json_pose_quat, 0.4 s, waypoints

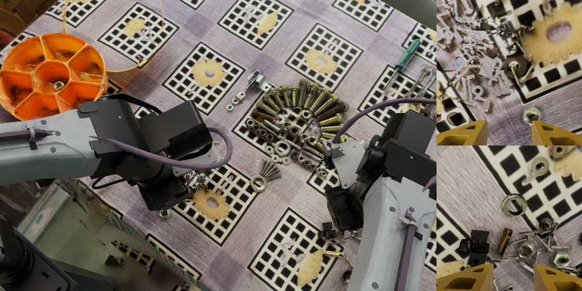R 412 -168 72, 9 -1 -100, 81 -58 8, 25. L 260 98 71, 13 -7 -99, -40 -92 2, 28. Camera 154 -91 749, 29 23 -93, 61 -79 0
{"right": {"position": [0.412, -0.168, 0.072], "rotation": [0.024, 0.887, 0.459, 0.040], "gripper": 0.025}, "left": {"position": [0.260, 0.098, 0.071], "rotation": [0.023, 0.976, -0.205, 0.070], "gripper": 0.028}}

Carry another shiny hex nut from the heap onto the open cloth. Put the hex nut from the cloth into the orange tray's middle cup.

{"right": {"position": [0.423, -0.192, 0.058], "rotation": [0.021, 0.840, 0.541, 0.037], "gripper": 0.024}, "left": {"position": [0.235, 0.081, 0.058], "rotation": [0.023, 0.965, -0.252, 0.064]}}
